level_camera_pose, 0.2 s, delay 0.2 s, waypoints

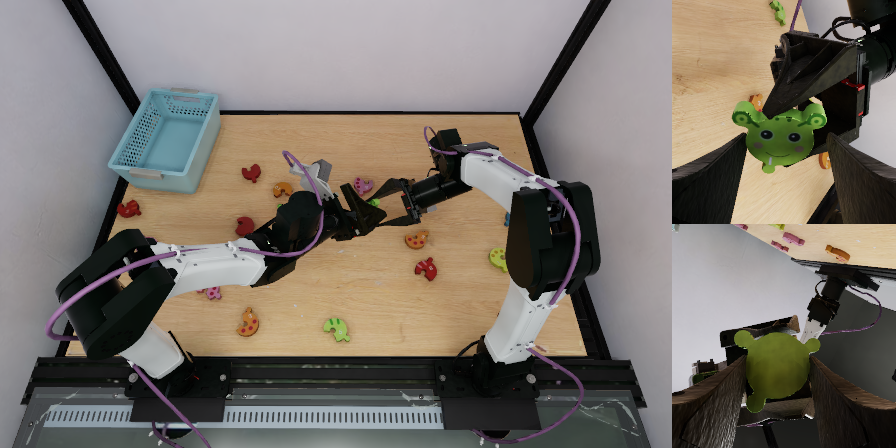R 81 681 422, -84 53 -10, 35 38 -86, 49. L 69 671 412, 70 24 67, 57 -76 -32, 65. Camera 849, 0 86 50, 100 0 0
R520670355416553490535538414049 L517668353570524567557424468065

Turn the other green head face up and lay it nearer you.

R520670356416553490534538414036 L517669353569525568557424469036
